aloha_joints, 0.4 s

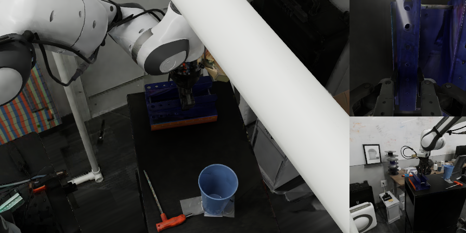R joints 11 19 0 -117 0 136 -153, 586 110 77, 1 0 -100, 28 96 0, 27. Camera 244 -507 1035, 26 51 -82, 89 -45 0
[0.193, 0.333, -0.007, -2.044, 0.004, 2.380, -2.676, 0.30]

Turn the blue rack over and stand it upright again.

[0.193, 0.333, -0.006, -2.046, 0.002, 2.371, -2.679, 0.52]
